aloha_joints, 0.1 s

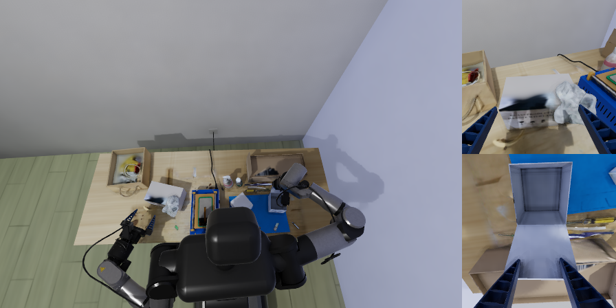R joints -39 -86 35 -121 105 -82 -35, 346 -329 183, 15 -7 -99, 14 99 -5, 51. L joints 29 15 54 -108 -69 -76 -13, 235 418 207, 90 -35 -27, -36 -93 1, 101. Camera 21 -26 1299, 44 -2 -90, -7 -100 -1
[0.510, 0.254, 0.948, -1.893, -1.212, -1.329, -0.219, 1.00, -0.684, -1.498, 0.615, -2.106, 1.834, -1.437, -0.610, 0.50]

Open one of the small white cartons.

[0.510, 0.254, 0.948, -1.893, -1.212, -1.329, -0.219, 1.00, -0.692, -1.524, 0.603, -2.134, 1.803, -1.455, -0.606, 0.49]
